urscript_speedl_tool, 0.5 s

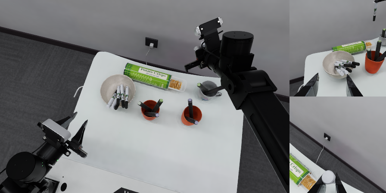R 187 508 342, -13 60 79, 93 -21 31, 13. L -202 567 124, 51 18 84, 84 9 -53, 39. Camera 780, 0 94 33, 100 0 0

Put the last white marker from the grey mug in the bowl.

speedl(in_tool([0.039, -0.257, -0.030, -0.14, 0.81, 0.01]), a=5) # right
rq_move(255) # right
speedl(in_tool([0.000, 0.000, 0.000, 0.00, 0.00, 0.00]), a=5) # left
rq_move(141) # left
